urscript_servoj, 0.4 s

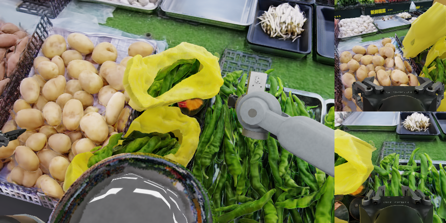R joints 15 50 -66 105 126 -17 61, 593 -96 174, 62 9 -78, 10 -99 -4, 39. L joints 142 -52 -113 -121 -52 36 52, 301 465 291, 74 -30 -60, -38 -93 0, 102. Camera -35 -39 1069, 51 14 -85, 26 -96 0
servoj([0.2684, 0.8781, -1.1504, 1.8259, 2.2027, -0.3009, 1.0679]) # right
rq_move(157) # right
servoj([2.4808, -0.9075, -1.9662, -2.1128, -0.8998, 0.6226, 0.9029]) # left
rq_move(0) # left

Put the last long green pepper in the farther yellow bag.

servoj([0.2502, 0.8886, -1.1741, 1.7905, 2.1506, -0.3100, 1.0297]) # right
rq_move(159) # right
